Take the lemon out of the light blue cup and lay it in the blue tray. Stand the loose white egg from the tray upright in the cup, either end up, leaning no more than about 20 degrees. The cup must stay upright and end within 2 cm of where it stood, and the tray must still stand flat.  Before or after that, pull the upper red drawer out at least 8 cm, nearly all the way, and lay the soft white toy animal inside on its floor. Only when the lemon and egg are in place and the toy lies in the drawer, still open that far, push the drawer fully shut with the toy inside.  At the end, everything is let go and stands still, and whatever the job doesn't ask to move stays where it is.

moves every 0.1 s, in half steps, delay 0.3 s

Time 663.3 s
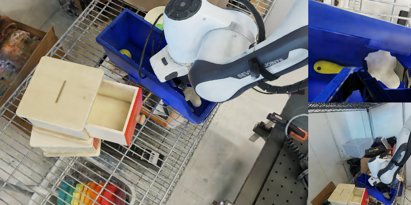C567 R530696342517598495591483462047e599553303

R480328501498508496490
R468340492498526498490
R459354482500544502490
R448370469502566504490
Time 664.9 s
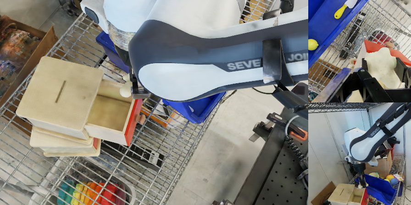C567 R493640320496600498504498400047e598532277

R463512512502522500490
R475512519502512500490
R479510519502508500490
R481510515502506498490
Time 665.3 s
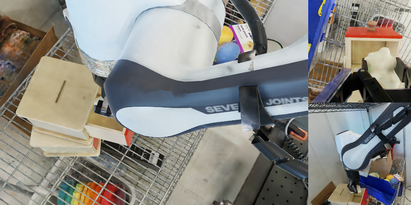C567 R484640313493600500479499402047e594533274

R479510511
R481510509
R488508505
R496504504
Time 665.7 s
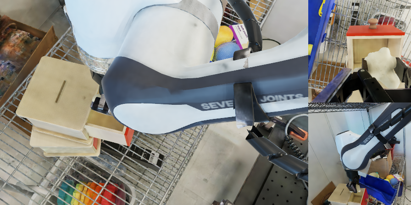C567 R482640314492600501474499403047e593534275

hold
R508494500
R508494500
R508494498
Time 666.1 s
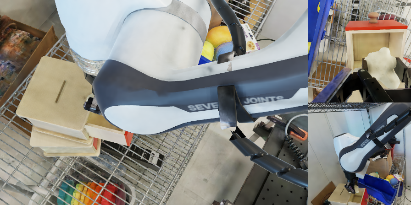C567 R480642315492600502473499404047e591536276

R506496498
R506498498
R506498498
R504498498
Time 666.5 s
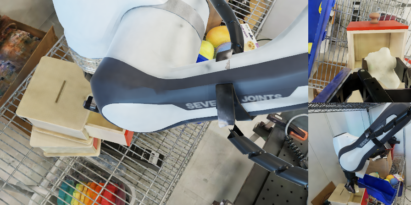C567 R480642315493600502473500404046e591536276

R504498498
R504498498
R504498498
R504498498
R504498498
R504500498
R504502498
R504502498
hold
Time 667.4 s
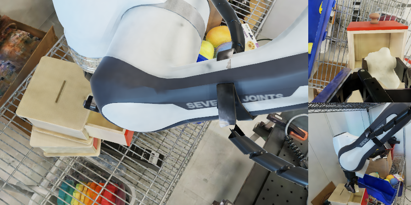C567 R480641315494600502473500404046e591536275

hold
hold
hold
hold
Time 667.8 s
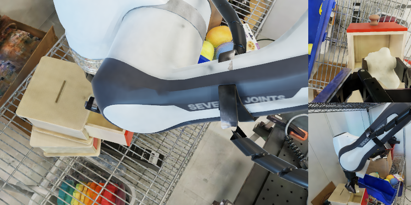C567 R481641315494600502473500404046e591536275

R500506500
R502512500
R502532500
R502550502
R498570502
R492586504
R486590503
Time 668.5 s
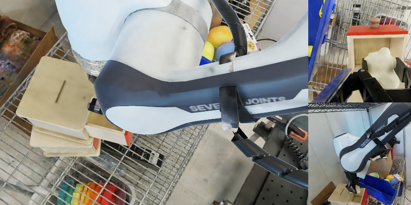C567 R482643315495600501473500404046e591536275

R482586503
R480572501
R480558501
R480540501
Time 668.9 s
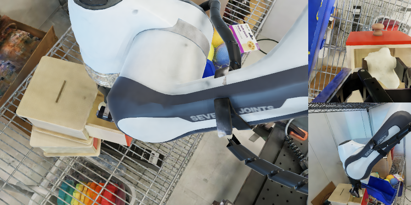C567 R484651315495600501473500404046e590537277

R482528503
R482518503
R482514503
R482512503502500504515
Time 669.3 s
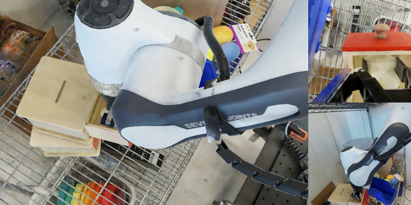C567 R484660314495600501474500403046e587541278

R482512503502500504515
R484512503502500504515
R488510503502502502509
R492504504
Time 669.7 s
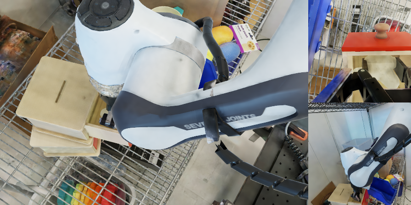C567 R483661315495600501474500403049e587541278

R494500504
R494496502
R496496502
hold
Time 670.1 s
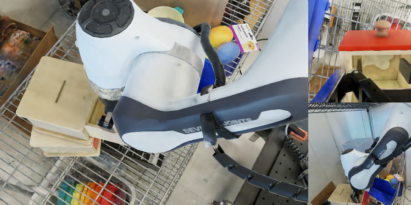C567 R482662315494600502474500403061e586542279

hold
hold
hold
hold
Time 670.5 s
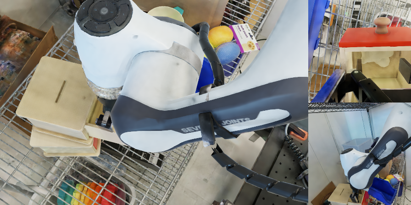C567 R481662315493600502474500404061e586542279

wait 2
R502484500
R502468500
R508434498500500502500
R518404493
R553402481501498512500
R586412469503498522500
R619454457504498534500
R641492454508498542500
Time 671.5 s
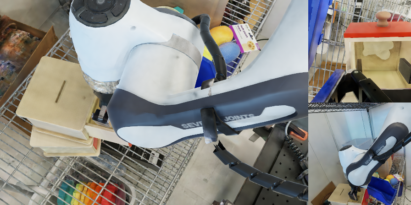C567 R480655316491600504473502404061e588540277

R631538459509498547500
R612568466511498547500
R571572478510498537500
R533564490508498529500
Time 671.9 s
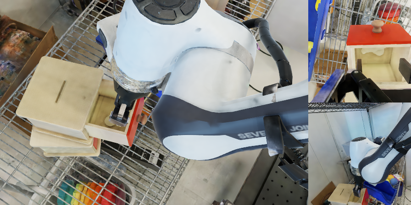C567 R488649314475596507473500404061e598530272

R494538502505498518500
R467520514503498512500
R449508519504498506500
R437500524504498504500
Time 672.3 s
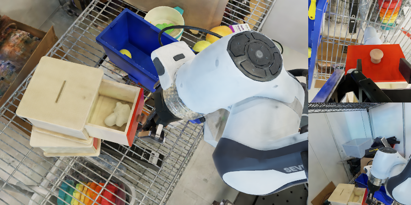C567 R497659310458590511473499404061e601528272

R424498526
R418502527
R414502529
R412504529
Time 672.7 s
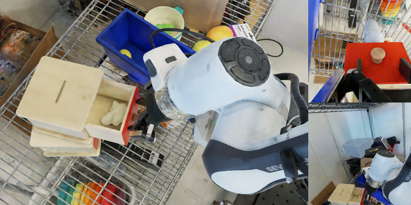C567 R490661312455589512474500403061e596532274

R420504528
R428506526
R445506521
R457506518
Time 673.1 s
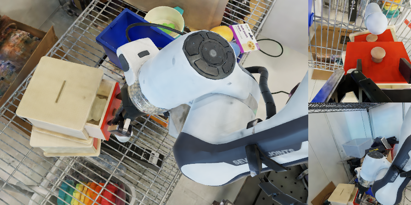C567 R479660315455588512475501403061e591536275

R471504512
R481502511
R490502507
R496500506
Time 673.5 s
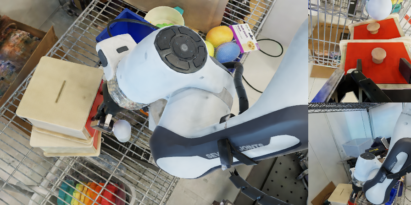C567 R471661317455588512475501403061e586540276

R498500504
hold
hold
hold
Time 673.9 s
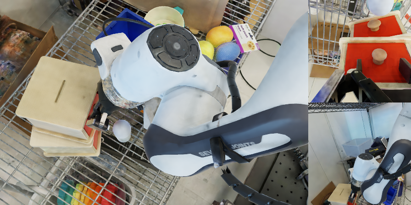C567 R469661318455588512475501403061e585541277

hold
hold
hold
hold
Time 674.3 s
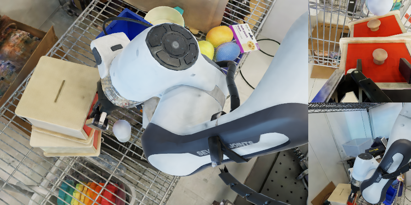C567 R469661318455588512474500403061e585542277

hold
R510498499
R518494495
R539482490
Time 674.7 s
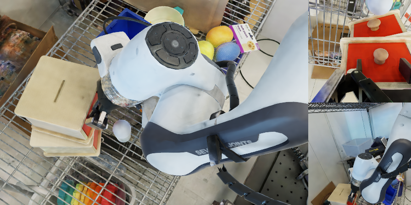C567 R469661318455588512473499404061e585542277

R561470483
R581446479
R596424473
R590422471
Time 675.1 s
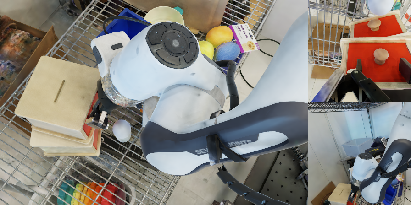C567 R469661318455589512474500404061e586541276

R584430473
R568454474
R551476479
R539490482
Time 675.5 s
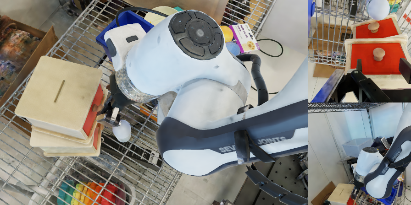C567 R477653317454588512473500404061e592534274

R533498486
R529498488
R527496489
R523494491
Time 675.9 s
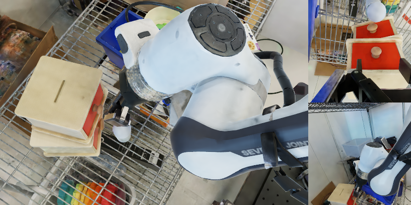C567 R481649316454588512474500404061e597530272

R516492493
R508494496
R502496498
hold
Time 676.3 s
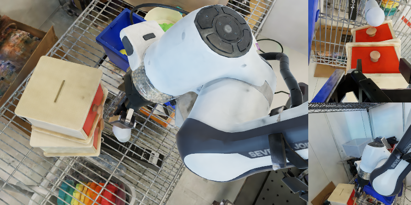C567 R483649315455589512474500403061e598529272

R496502502
R496504502
R496504502
R496504502
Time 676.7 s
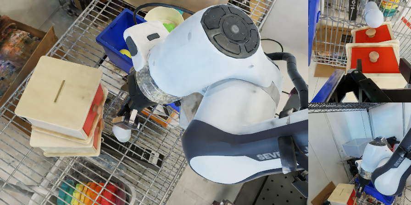C567 R485648314455589512474500403061e599528271

R496504502
R496504502
R496504502
R496504502
R494504502
R494502502
R494500504
R494498504
R494498504
R496498504
R496500502
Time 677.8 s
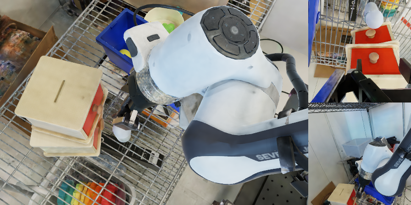C567 R485649314455589512474500403061e599528271

hold
hold
hold
hold
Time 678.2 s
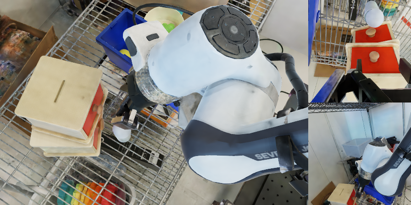C567 R484648314455588512474500403061e599529271

hold
hold
hold
hold
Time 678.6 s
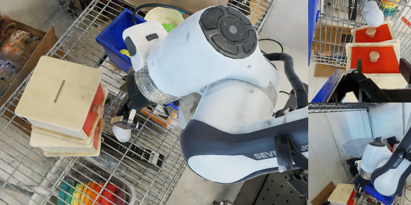C567 R484648314455588512474500403061e599529271

hold
hold
hold
hold
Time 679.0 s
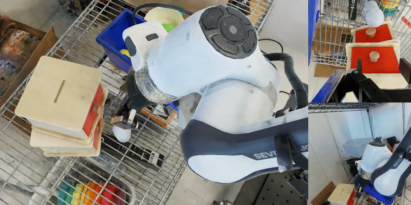C567 R484648314455588512474500403061e599529271

hold
hold
hold
hold
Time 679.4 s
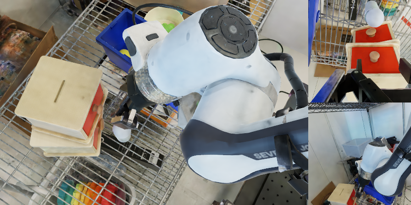C567 R484648314455588512474500403061e599529271

done
